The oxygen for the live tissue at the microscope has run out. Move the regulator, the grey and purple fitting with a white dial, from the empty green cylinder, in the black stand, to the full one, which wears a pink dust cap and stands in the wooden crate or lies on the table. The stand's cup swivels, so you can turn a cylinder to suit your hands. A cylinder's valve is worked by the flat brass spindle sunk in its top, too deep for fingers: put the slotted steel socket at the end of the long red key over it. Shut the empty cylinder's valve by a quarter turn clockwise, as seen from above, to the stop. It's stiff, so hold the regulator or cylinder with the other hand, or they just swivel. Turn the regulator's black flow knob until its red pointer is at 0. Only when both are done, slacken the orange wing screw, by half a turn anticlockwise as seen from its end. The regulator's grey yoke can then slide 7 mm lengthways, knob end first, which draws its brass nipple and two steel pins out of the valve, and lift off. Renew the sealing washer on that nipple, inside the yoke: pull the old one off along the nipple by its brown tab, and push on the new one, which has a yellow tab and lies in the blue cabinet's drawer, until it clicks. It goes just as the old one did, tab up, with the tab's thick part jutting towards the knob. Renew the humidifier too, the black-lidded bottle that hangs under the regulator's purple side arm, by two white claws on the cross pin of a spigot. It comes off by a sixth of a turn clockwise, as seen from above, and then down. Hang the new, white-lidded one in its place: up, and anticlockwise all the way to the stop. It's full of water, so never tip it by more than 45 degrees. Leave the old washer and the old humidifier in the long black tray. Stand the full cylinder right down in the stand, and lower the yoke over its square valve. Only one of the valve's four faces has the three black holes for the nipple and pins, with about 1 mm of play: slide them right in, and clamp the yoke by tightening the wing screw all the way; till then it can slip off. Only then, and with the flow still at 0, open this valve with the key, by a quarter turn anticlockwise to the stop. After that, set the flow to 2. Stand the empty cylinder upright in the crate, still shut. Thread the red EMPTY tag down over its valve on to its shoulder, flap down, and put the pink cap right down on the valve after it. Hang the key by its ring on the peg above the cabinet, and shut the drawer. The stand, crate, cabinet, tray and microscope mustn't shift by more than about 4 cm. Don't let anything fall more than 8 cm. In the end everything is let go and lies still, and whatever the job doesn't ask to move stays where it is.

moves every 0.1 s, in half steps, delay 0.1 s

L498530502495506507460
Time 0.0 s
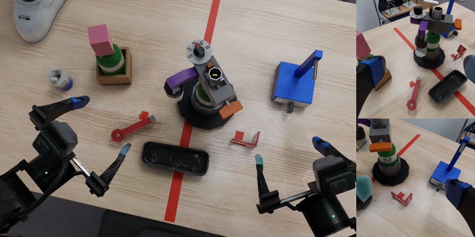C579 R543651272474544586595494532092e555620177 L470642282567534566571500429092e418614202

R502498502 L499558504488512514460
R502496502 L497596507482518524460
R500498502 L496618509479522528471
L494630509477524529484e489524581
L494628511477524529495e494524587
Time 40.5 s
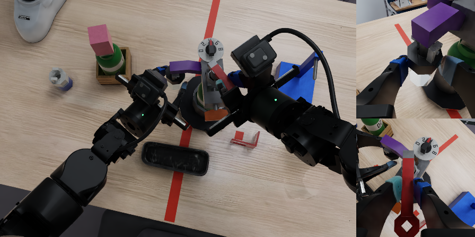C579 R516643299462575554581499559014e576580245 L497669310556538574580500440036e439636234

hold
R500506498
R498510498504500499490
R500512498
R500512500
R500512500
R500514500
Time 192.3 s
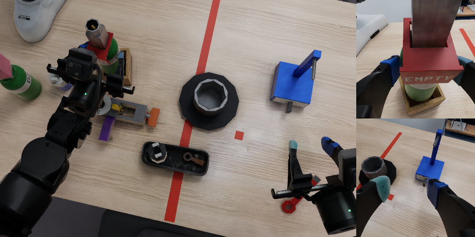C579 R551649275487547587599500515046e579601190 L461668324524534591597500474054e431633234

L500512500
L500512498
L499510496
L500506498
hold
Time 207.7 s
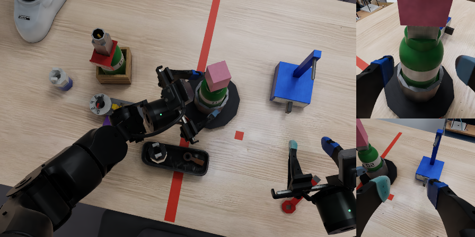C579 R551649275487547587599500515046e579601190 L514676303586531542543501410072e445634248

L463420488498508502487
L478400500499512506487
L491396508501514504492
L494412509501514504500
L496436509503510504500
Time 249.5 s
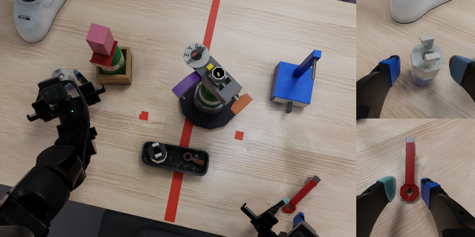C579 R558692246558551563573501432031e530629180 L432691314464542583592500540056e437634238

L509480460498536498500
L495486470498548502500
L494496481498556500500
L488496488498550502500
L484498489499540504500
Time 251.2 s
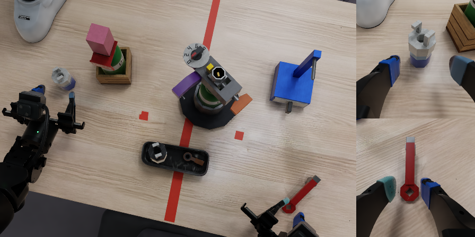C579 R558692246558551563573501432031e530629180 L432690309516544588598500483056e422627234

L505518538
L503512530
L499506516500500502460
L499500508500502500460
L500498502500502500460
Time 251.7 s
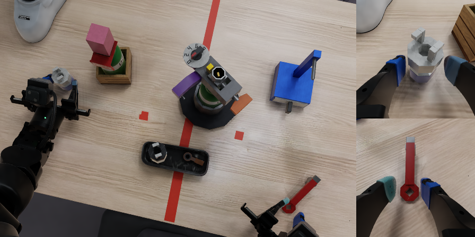C579 R558692246558551563573501432031e530629180 L433693316516544588598500482040e430631242

L500498502500500500465
L500498502500500502466
L498498502500500502466
hold
hold
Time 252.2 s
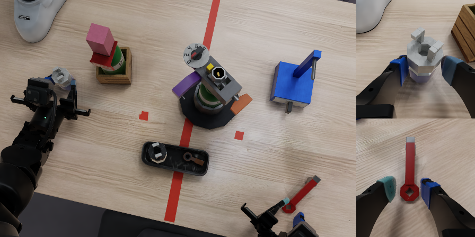C579 R558692246558551563573501432031e530629180 L434693316516545588598500482036e430631242

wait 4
R513504514
R527508527
R536514538
R540518539
R532516533
R527512526
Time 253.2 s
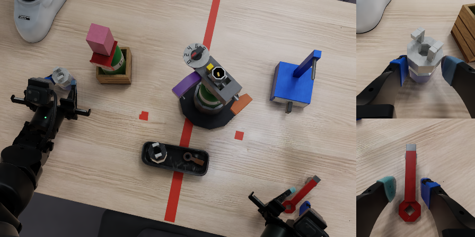C579 R563695252558551563573501432031e532633185 L434693316516545588598500482036e430631242

R515508514502500500468
R509504504500500500468
R504500501500500500482
R504500501500502500487
R504500501500502500487
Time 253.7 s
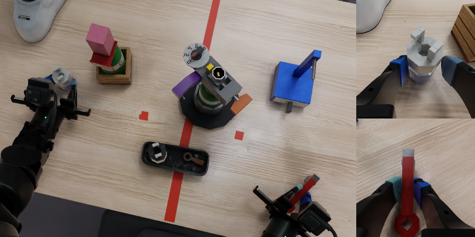C579 R565696254558551564573501432014e534634187 L434693316516545588598500482036e429630242

R502500502500500500487
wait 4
R500472500 L504472497500502500490
R498444502500498500490 L507446495500504500490
R485412519504472497490 L551448468502524498490
R469402530502450498490 L599466439501544496490
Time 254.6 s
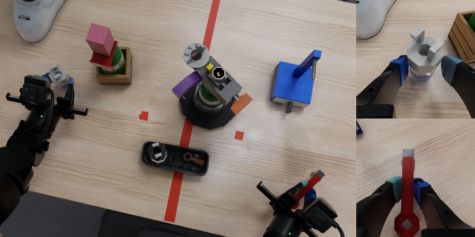C579 R566689257557551565575502433014e536632184 L435687315518545587598502479036e423627238

R461396540503436495490 L622484421497554496490
R457396544503432495490 L622488421497554496490
R459398544501430496490 L623486441500556498490
R460396546501430496490 L632486453500560498490
R467406541503440495490 L637482481500560498490
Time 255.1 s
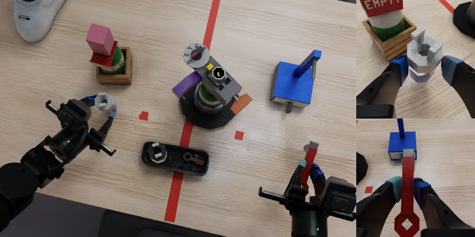C579 R557665268517548586598502480014e555620177 L463684298556547569577501436036e418623235

R466416535503446495490 L639480503499558496490
R474442523501462496490 L630480513499552496490e552528549
R483460517501472496490 L612484514500546498490e556524551
R489484506498486500490 L574484517500526498490
R494492501 L550482517500512498490
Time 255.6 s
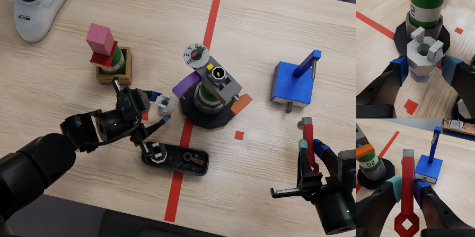C579 R552650275488547588599500513014e569611182 L493680298581547537541500409036e427627245

R494496499 L525492505
R494496499 L512496500
R494498499 L506498499
R496498499 L506500499
L504500499
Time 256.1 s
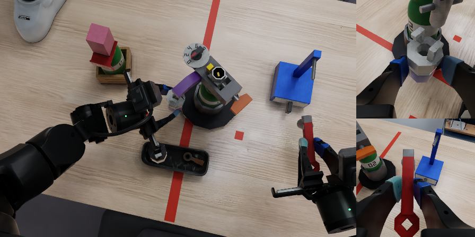C579 R552649275487547587599500514014e569610182 L497678299582547534538500408036e429628248

L506498499
L506498499
hold
hold
hold
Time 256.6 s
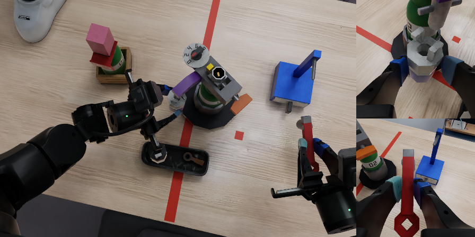C579 R552649275487547587599500514014e569610182 L498678299582547533538500407036e429628248

hold
L502492500500498500490
L504486497500496500490
L505480495502494500490
L498480498502494502490
L496480501
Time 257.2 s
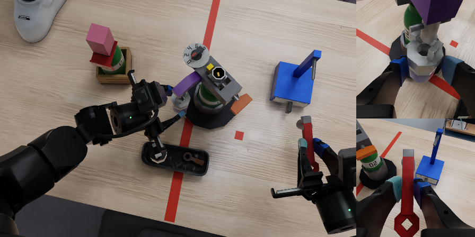C579 R551649275487547587599500515014e569610182 L500676298581547534539499408036e429628247

L494480503
L494488503
L494496503
L494500501
L492502501
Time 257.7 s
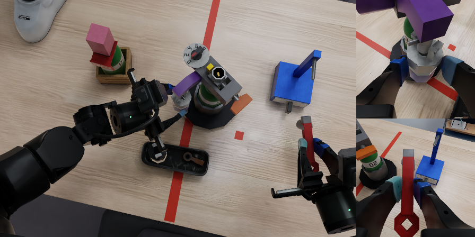C579 R551649275487547587599500515014e570610182 L500673298581546535540500408036e427627247

L492502503
L492502503
L494500503
L496500501
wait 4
L500494498
L500488498498504500490
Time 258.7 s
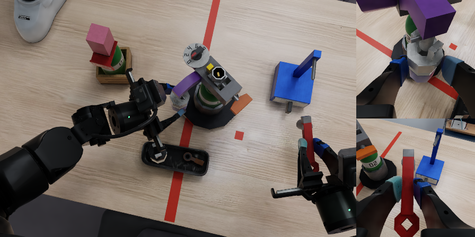C579 R551649275487547587599500515014e570610182 L499673298581547536540500408036e427627247

L500486498
L500486500
L502484502
L502484500
L502488500
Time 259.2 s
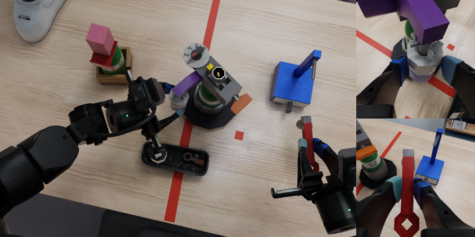C579 R551649275487547587599500515014e570610182 L499670298581548534539499408036e425626246

L502494500
hold
hold
L500494502500494498490
L501490504500488500490
L497494507500472500490
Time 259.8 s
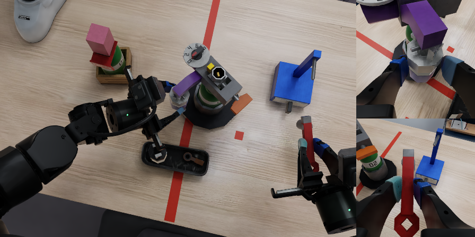C579 R551649275487547587599500515014e570610182 L499668298580547536542499409036e425626246

L498496509500456498490
L500498510500450498490
L502498512500448498490
L500498512500448498490
L500498512500448498490
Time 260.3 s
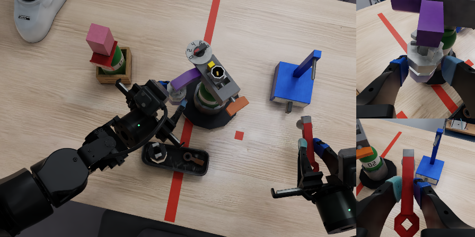C579 R551649275487547587599500515014e570610182 L497668301559548565574500433036e428630239

L502498512500448498490
L502498512502448498490
L502500512502458500490
L504500509500468500490e562520470
L503502506500490500490e537512471
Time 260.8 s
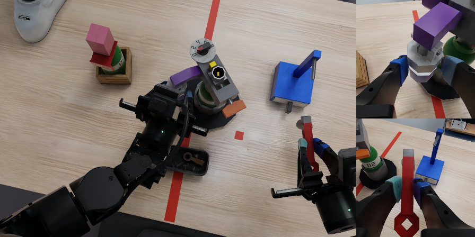C579 R551649275487547587599500515014e570610182 L497668304527547584595500469036e439636233

L504504501499508496490
L500502502502508500490
hold
hold
hold
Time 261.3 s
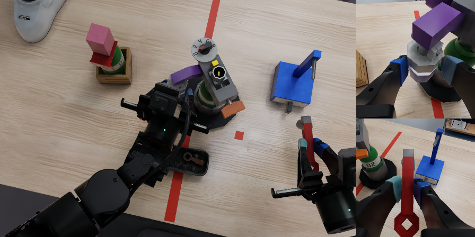C579 R551649275487547587599500515014e569610182 L497669305528547584595499469036e443638230

R477494506496502499490
R454490513491504498490
R417476523488504500490
R400466533484508501490
R390454541488508502490
R389448547492508503490
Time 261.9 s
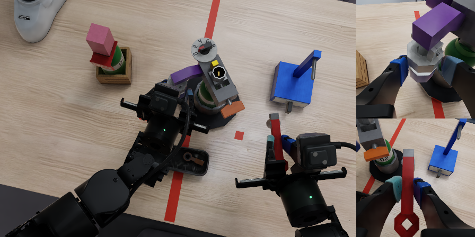C579 R536649276494563577600498510014e566619188 L497669305527547584595500469036e443638230

R401448547495506505490
R413450545497506507490
R437458536501506506490e425552567
R450470526503502506490e433536543
R472486513
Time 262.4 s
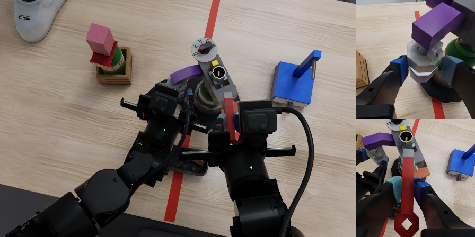C579 R517642283498570572600498504014e553636206 L497669305527547584595500469036e443638230

R485494507
R497498505
hold
hold
hold
hold
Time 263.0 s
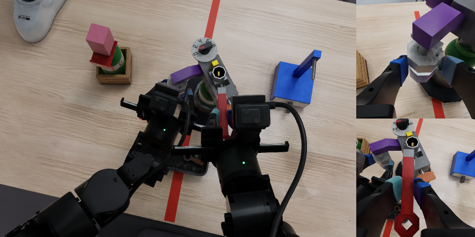C579 R515641284497570572600500504014e548638209 L497669305527547584595500469036e443638230

hold
hold
R499500516498504500490
R498500535496508501490
R497494551498510502490
R497490560498512502490
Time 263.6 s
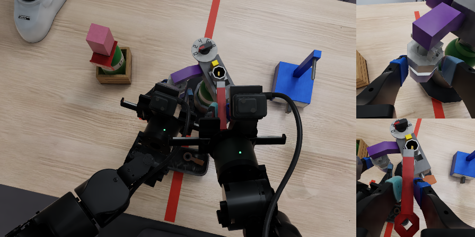C579 R515642288500572570600500501014e546639213 L497669305527547584595500469036e443638230

R500490555498512502490e460506548
R499490547501510504490e464502539
R499494527501506504490
R500496510
R502496502
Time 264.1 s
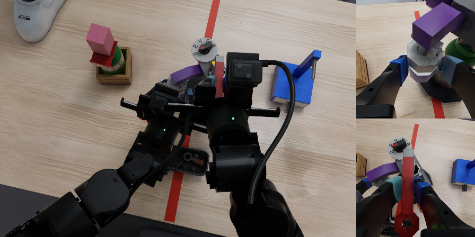C579 R514641298503573569600500495014e540640222 L497669305527547584595500469036e443638230

hold
hold
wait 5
R502510502
R503518504498502500490
R502518500
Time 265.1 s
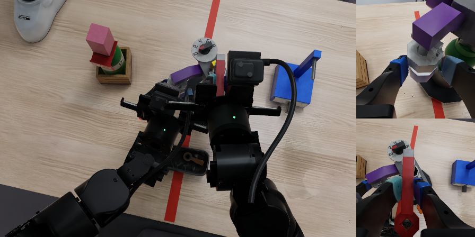C579 R514641299504572569600500494014e539640222 L497669305527547584595500469036e443638230

R500510498
R500504498
R500506498
R500506498
R500506498
R500504498
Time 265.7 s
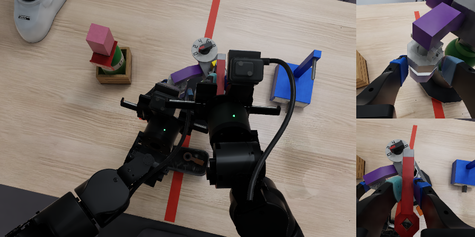C579 R515642299504572569600500493014e539640222 L497669305527547584595500469036e443638230

hold
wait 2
R502502498498498500490
R502506498
R502504498
hold
